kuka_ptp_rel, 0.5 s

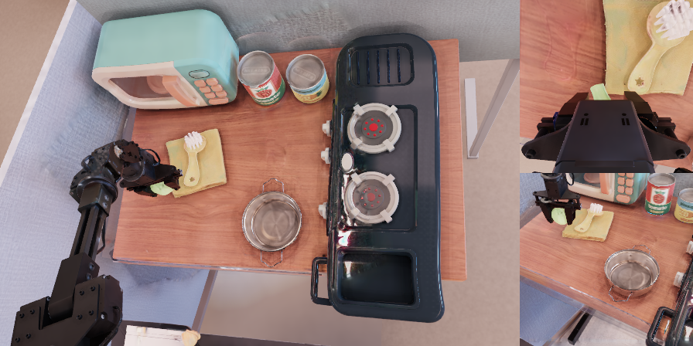R joints 23 20 10 -1 57 6, 320 133 50, 0 0 -100, 27 -96 0, 34. Camera 148 -258 741, 26 29 -92, 8 -96 -28

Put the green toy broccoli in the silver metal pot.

PTP_REL {A1 -10.46, A2 -7.23, A3 9.47, A4 -0.02, A5 -1.43, A6 -12.07}
GRIP(0.0)
